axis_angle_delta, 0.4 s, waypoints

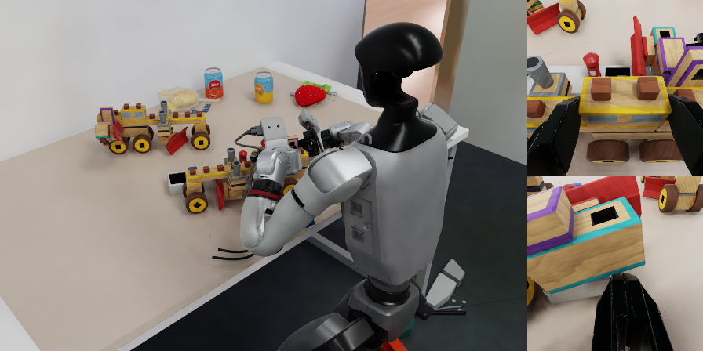R 391 -82 42, 57 77 -27, 80 -59 0, 0. L 305 41 116, 82 -39 -43, -43 -90 1, 63. Camera -525 738 754, 65 -54 -54, -64 -77 -1

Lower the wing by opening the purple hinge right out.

right position: 1.1 -0.3 5.5; rotation: 0.80 -0.58 -0.15 4.2
left rotation: 0.33 0.16 -0.93 0.4; gripper: 5.0
